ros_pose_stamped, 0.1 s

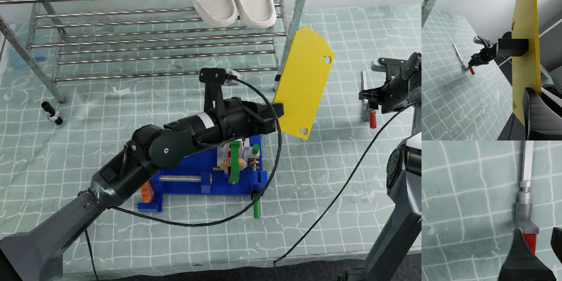R 456 -464 71, 14 -1 -99, -17 -99 -1, 35. L 296 -123 369, 39 -87 -30, -56 -48 67, 4. Camera -8 -1 899, 43 -1 -90, -5 -100 -1
right_pose: {position: {x: 0.4558, y: -0.4641, z: 0.0712}, orientation: {x: 0.994, y: -0.086, z: 0.071, w: 0.001}}
right_gripper: {position: 0.0349}
left_pose: {position: {x: 0.2958, y: -0.1226, z: 0.3695}, orientation: {x: 0.792, y: -0.145, z: 0.338, w: 0.487}}
left_gripper: {position: 0.0039}

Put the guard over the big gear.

right_pose: {position: {x: 0.4556, y: -0.4641, z: 0.0710}, orientation: {x: 0.994, y: -0.086, z: 0.071, w: 0.001}}
right_gripper: {position: 0.0358}
left_pose: {position: {x: 0.2960, y: -0.0801, z: 0.3571}, orientation: {x: 0.821, y: -0.156, z: 0.339, w: 0.433}}
left_gripper: {position: 0.0000}
